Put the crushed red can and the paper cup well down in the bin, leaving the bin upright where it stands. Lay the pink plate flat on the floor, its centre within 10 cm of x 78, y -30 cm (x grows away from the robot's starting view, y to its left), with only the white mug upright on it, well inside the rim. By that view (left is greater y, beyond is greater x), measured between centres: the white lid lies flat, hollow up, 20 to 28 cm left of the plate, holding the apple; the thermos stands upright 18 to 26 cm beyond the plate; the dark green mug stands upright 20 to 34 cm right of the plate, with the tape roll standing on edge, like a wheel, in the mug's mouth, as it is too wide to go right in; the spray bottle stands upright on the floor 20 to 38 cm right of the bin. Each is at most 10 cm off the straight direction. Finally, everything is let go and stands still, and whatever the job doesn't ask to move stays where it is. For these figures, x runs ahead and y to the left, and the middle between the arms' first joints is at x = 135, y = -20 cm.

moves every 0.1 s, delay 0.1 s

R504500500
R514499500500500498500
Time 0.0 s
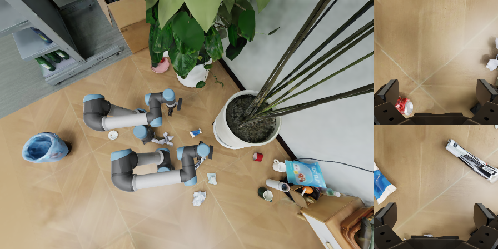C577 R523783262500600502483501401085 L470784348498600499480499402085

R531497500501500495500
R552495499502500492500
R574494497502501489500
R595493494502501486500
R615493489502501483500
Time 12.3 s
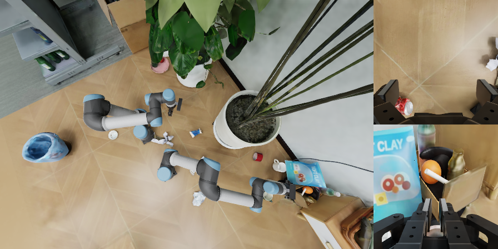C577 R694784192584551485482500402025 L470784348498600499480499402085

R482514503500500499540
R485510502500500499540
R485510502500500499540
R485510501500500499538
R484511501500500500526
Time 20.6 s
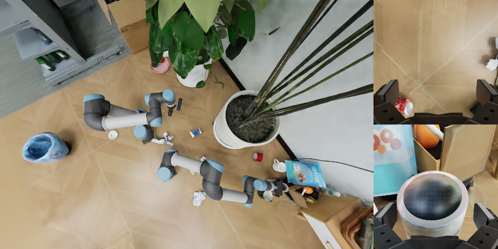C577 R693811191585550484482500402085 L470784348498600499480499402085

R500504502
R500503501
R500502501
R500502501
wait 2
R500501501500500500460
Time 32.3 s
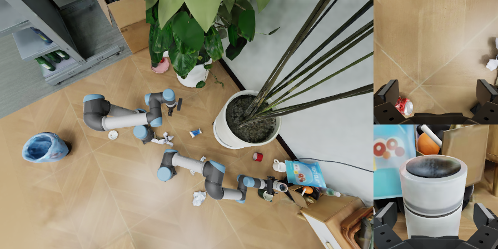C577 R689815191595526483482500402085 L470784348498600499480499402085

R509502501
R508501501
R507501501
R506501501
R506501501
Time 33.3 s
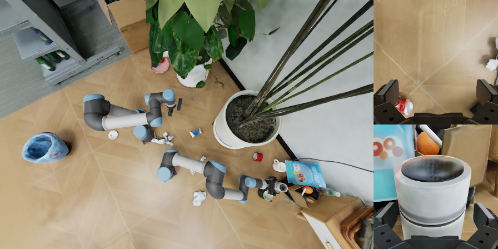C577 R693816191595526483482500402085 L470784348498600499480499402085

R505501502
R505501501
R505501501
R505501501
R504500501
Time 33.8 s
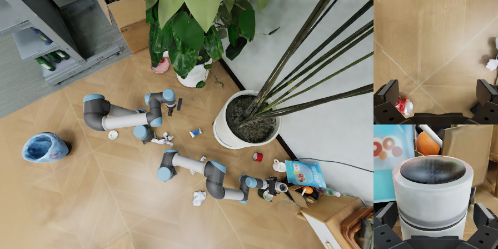C577 R694816190595526483482500402085 L470784348498600499480499402085

R503500502
R502500502
R501500502
R501500502
hold
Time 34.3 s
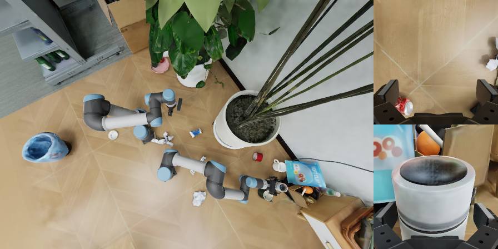C577 R695817191595526483482500402085 L470784348498600499480499402085

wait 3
R500499500500500500460
R500499500500500500460
R500499500500500500460
hold
R500499500500500500460
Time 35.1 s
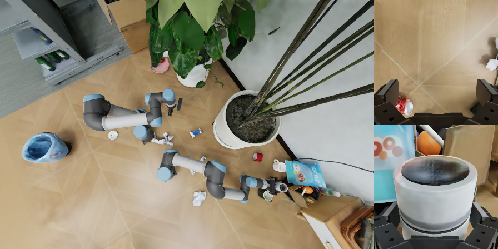C577 R695817191595526483482500402064 L470784348498600499480499402085

R500499500500500500460
R500499500500500500460
R500499500500500500460
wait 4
R500496500
R500493500
R500490500
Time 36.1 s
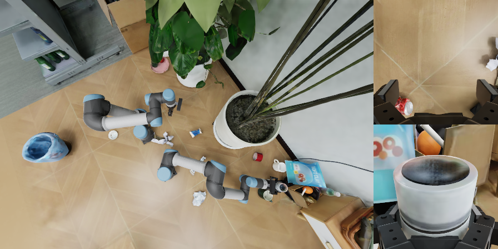C577 R695817191595527483482500402064 L470784348498600499480499402085

R500487500
R499488500
R499491500
R499493500
R500495500
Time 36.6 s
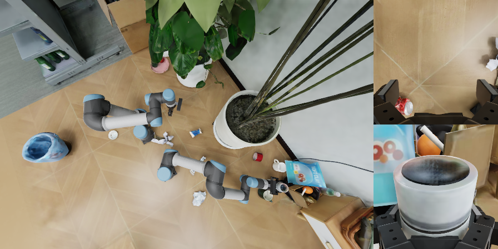C577 R695815191595527483482500402064 L470784348498600499480499402085

R500496500
R500496500
R500496500
R500496500
R500496500
R500496500
R500497500
R500498500
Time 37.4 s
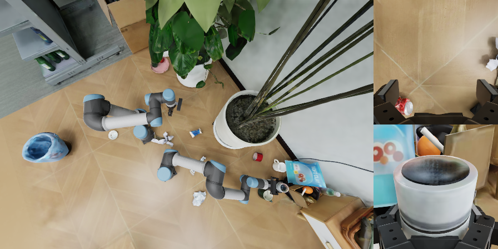C577 R695814191595527483482500402064 L470784348498600499480499402085

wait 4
R500499500
R500498500
R500492500
R500486500
R500473500
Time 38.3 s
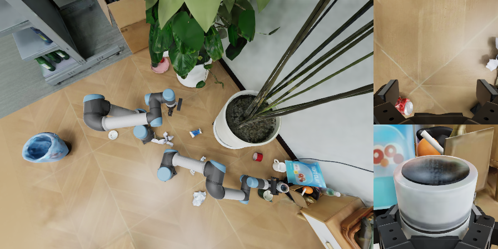C577 R695812191595526483482500402064 L470784348498600499480499402085

R500462500
R500446500
R500433500
R500422500
R499416500
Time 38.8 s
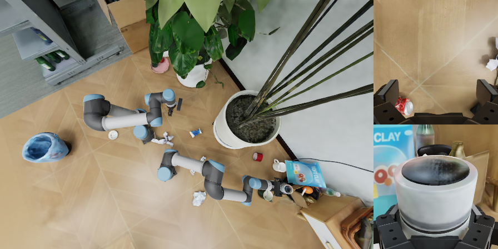C577 R695797191595526483482500402064 L470784348498600499480499402085

R499434500
R499455500
R499474500
R500488500
R500495500
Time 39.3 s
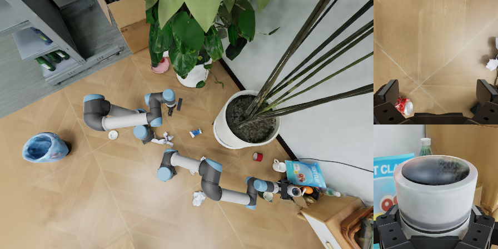C577 R695781191595526483482500402064 L470784348498600499480499402085

hold
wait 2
R497499494501502500490
R488496475501506501490
R473492447502513502490
R451487413503521503490
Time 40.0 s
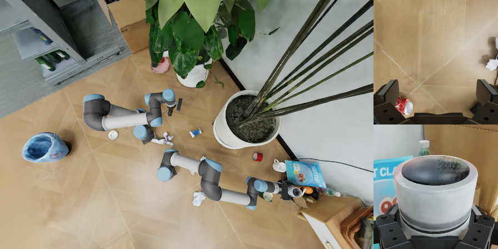C577 R693780188594526480480500402064 L470784348498600499480499402085

R424483381504530504490
R433486399504526503490
R408484381505532503490
R428489411504524502490
R397487391504532503490
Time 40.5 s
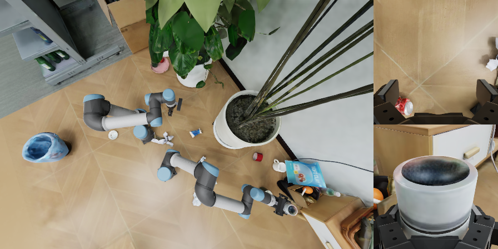C577 R673775157585530456453503412064 L470784348498600499480499402085

R417491417503525502490
R379488397504535503490
R403492421503527502490
R360490406503537503490
R389494429502529502490
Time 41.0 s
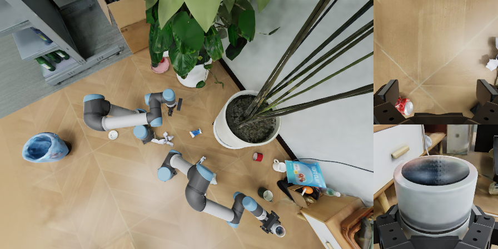C577 R643770130567534434429505430064 L470784348498600499480499402085

R345493420503539502490
R377496441502530502490
R406499458502523501490
R368499455501531501490
R396500467501524501490
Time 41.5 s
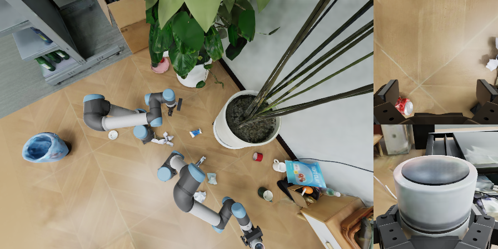C577 R607768111543536417410505456064 L470784348498600499480499402085

R341501464501536502490
R372501475500529501490
R328503482500539502490
R366504490500530502490
R330507502499538502490
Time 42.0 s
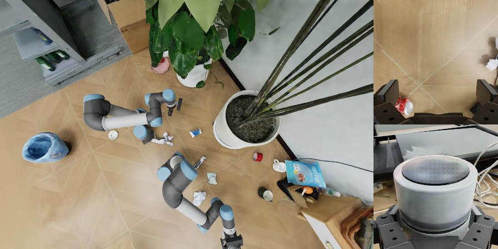C577 R564767102512536408401504488064 L470784348498600499480499402085

R370507505499530502490
R340510520498537502490
R379509519498528502490
R355512535497535503490
R391511530498526502490
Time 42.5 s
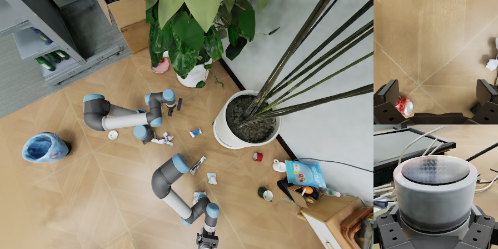C577 R521768106480534408402502522064 L470784348498600499480499402085

R372514545497532503490
R404512537498524502490
R392514550497528503490
R389516559497530504490
R391518565497530504490
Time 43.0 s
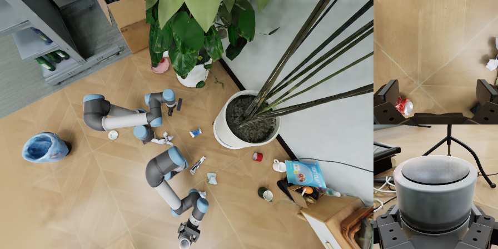C577 R488771119454530417413501549064 L470784348498600499480499402085

R403518563497528504490
R427515552498521504490
R452511535499514503490
R472508521499508502490
R485506511500505501490
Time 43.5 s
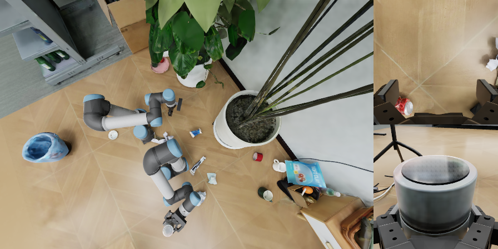C577 R464775134435526429426500568064 L470784348498600499480499402085

R492504506
R496503503
R498503501
R498503501
R499503500
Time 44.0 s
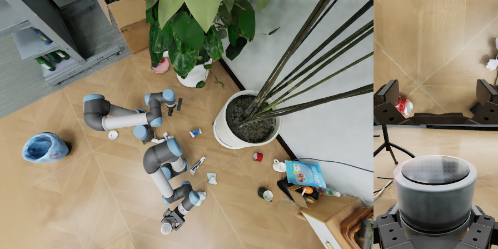C577 R463775136433526430428501569064 L470784348498600499480499402085

R499503500
R499503500
R499503500
R499503500
R499503500
R499503500
R499503500
R499502500
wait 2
R498501499
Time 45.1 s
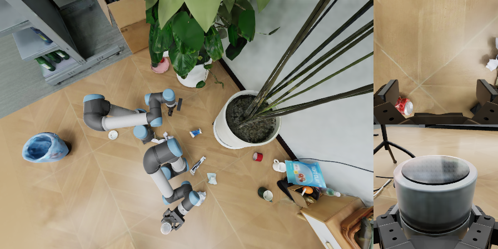C577 R462776136433526431428500570064 L470784348498600499480499402085

R491504497501504499490
R480508494501510498490
R466514491502517497490
R451520489502525495490
R435525489503532494490
R421529493503539494490
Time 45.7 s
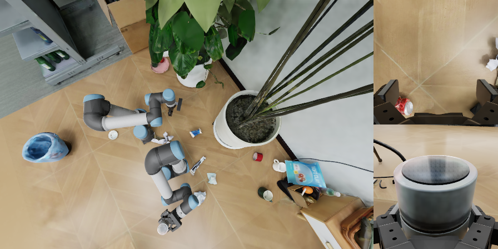C577 R453780133424529443440500580064 L470784348498600499480499402085

R408532499502545494490
R398534509502549495490
R390535520501553496490
R386536533501556497490
R385535546501557499490
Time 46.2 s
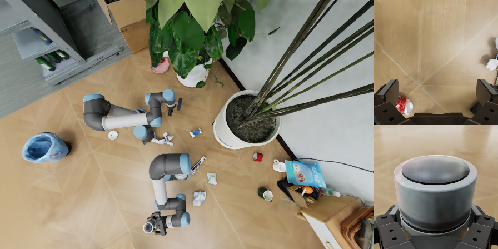C577 R424790135408535486485500599064 L470784348498600499480499402085

R388534558501558501490
R395531569501557503490
R403528577502555504490
R414525582502552505490
R425522584503548505490
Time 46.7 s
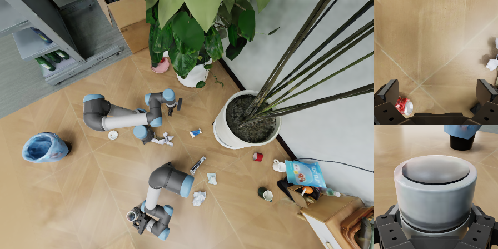C577 R391801154415534541544499590064 L470784348498600499480499402085

R437518582504544505490
R449515577504538505490
R460512568504532505490
R471509556503525504490
R480506541502518503490
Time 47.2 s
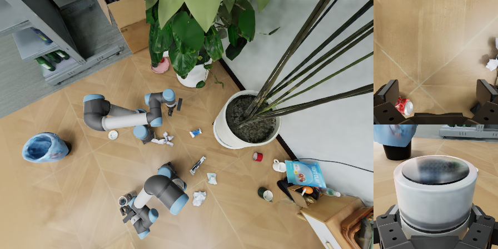C577 R375806178438528573576499565064 L470784348498600499480499402085

R487503526501512502490
R493501515501507501490
R496500507501503501490
R498499503
R498499501
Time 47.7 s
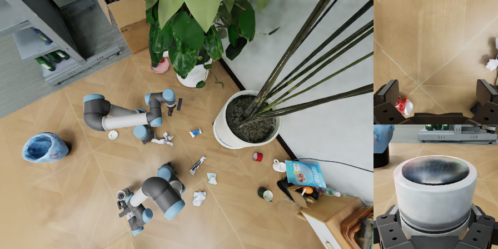C577 R372807184445526580582500557064 L470784348498600499480499402085

hold
hold
hold
hold
R500509499
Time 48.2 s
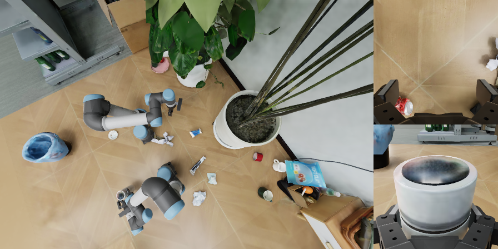C577 R372807185445526580582500557064 L470784348498600499480499402085

R500526499
R500534499
R500530500
R501521500
R501512500
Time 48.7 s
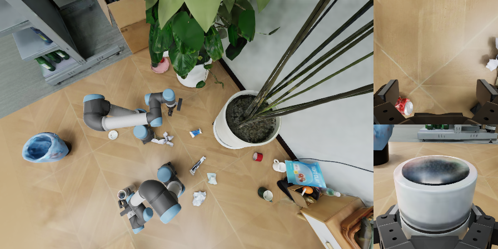C577 R372814184445526580582500557064 L470784348498600499480499402085

R501506500
R500503500
hold
hold
R500500499500500500521
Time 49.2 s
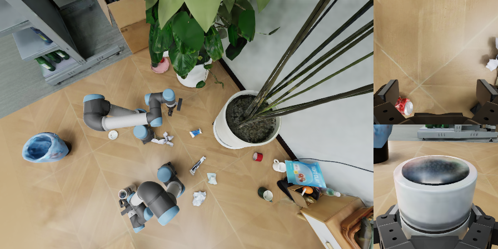C577 R372816184445526580582500557064 L470784348498600499480499402085

R500500500500500500521
R500500500500500500521
R500499500500500500521
R500499499500500500520
R501500500500500500506
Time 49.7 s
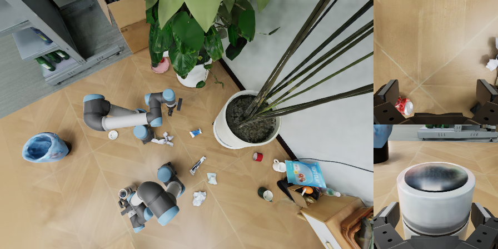C577 R372816184445525580582500557085 L470784348498600499480499402085

R501500500
R500499499
R500499499
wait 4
R508488488
R516476477
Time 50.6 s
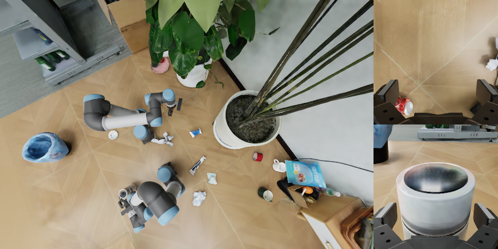C577 R372815184445525580582500557085 L470784348498600499480499402085

R523465467
R528457461
R532452458
R533449456
R526460467
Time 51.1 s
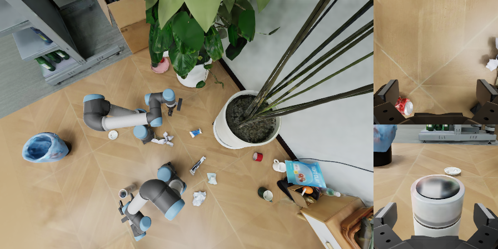C577 R379804173445526580582500557085 L470784348498600499480499402085

R519472478
R511484488
R506492494
R503497497
R501499499
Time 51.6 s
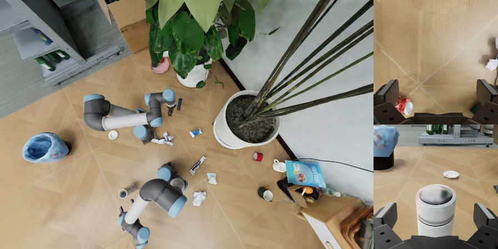C577 R383798168445525580582500557085 L470784348498600499480499402085

hold
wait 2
L505502499
L519508495500497500500
L539518489500493500500
L561531480501488500500
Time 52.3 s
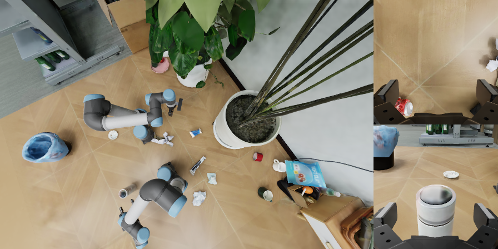C577 R383797167445525580582500557085 L472785347498600499481499402085

L581545470501484499500
L596559458501480499500
L603571446501477499500
L580559454501482499500
L578566447500481499500
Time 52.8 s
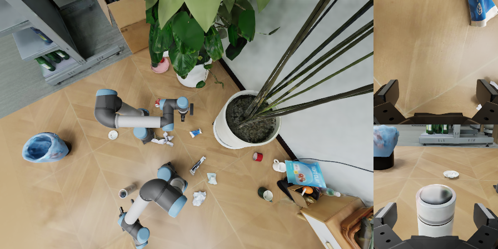C577 R383797167445526580582500557085 L498800336499600500500500400085

L573571442500481500500
L570577436500480500500
L563578434500481500500
L551571439500483500500
L537556452500487499500
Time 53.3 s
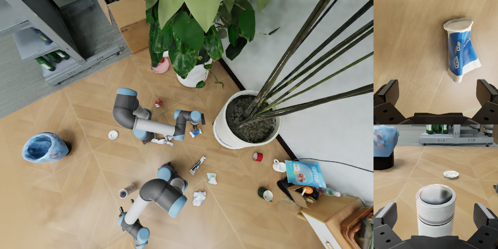C577 R383798167445526580582500557085 L519821319500600500519500402085

L522538467500491500500
L512523481500495500500
L505513490
L502507495
L501504498
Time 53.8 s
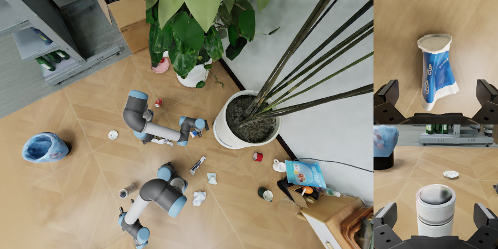C577 R383798167445525580582500557085 L525830311500600500526500404085

L500503499
L500502499
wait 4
L499507499500498500500
L499513500500496500500
L499518500500494500500
L499522501500493500500
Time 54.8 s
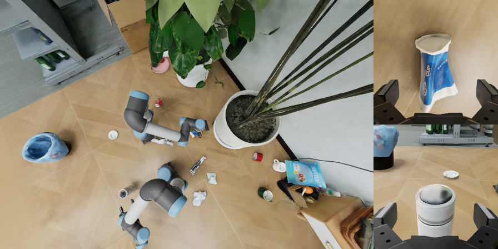C577 R383798167445525580582500557085 L525832311500600500528500404085

L499524501500492500500
L499522501500493500500
L499521501500494500500
L499520501500496500500
L499519501
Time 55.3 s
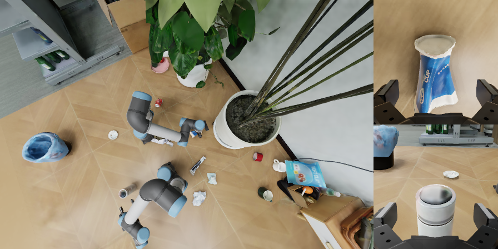C577 R383798167445525580582500557085 L525839311500600500535500406085

L499518501
L499517501
L499515501
L499514501
L499512501
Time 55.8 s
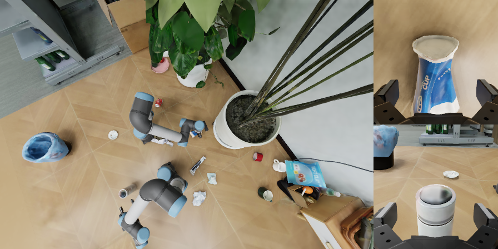C577 R383798167445525580582500557085 L525844311500600500536500407085

L499511501
L499510501
L499509501
L499509501
L499508501
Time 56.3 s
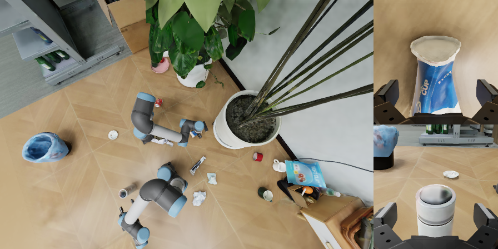C577 R383798167445525580582500557085 L525847311500600500536500407085

L499507501
L499506501
L499506501
L499505501
L499505501
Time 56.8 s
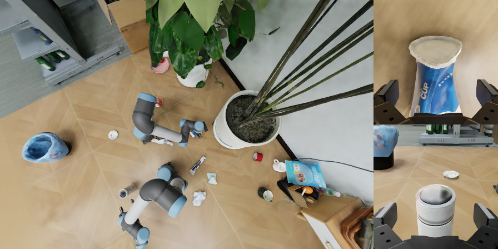C577 R383798167445525580582500557085 L524849311500600500536500407085

L499505501
L499505501
L499505501
L499505501
L499505501
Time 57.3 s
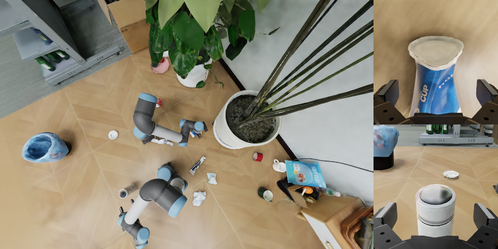C577 R383798167445525580582500557085 L524850311500600500536500407085

L499505501
L499505501
L499504501
L499503501
hold
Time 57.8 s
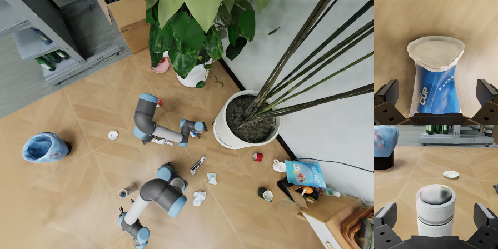C577 R383798167445525580582500557085 L524851311500600500536500407085

hold
hold
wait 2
L500499500500500500460
L501499500500500500460
L501499500500500500460
